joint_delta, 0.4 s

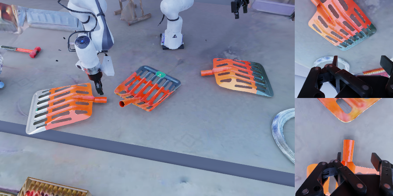R joints 6 17 2 -118 4 133 84, 569 -216 135, -6 6 -100, 98 17 -5, 66. L joints 28 -47 21 -151 17 133 -2, 278 637 391, 35 29 -89, -62 78 1, 88. Camera 1358 -15 1011, -63 5 -78, 8 100 0

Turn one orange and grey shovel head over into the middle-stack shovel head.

R514489483461462548552501
